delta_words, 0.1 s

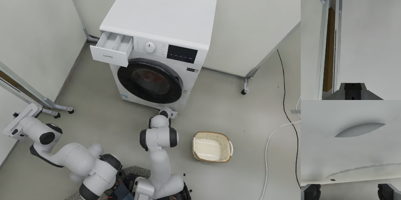R 153 1344 579, 19 83 52, 94 0 -35, 72. L -754 827 326, -86 13 50, -50 1 -86, 0. Camera 1444, 0 89 45, 100 0 0

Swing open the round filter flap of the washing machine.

R right 0 open 2 L down 1 away 1 tipaway 0
